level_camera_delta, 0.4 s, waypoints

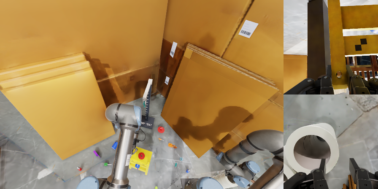R 793 1236 221, -1 100 0, -98 -1 18, 40. L -100 1190 355, -25 44 -86, 95 -5 -30, 24. Camera 1576, 1 72 70, 100 -2 0

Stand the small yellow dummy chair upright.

R500500500 L500504496501500500477
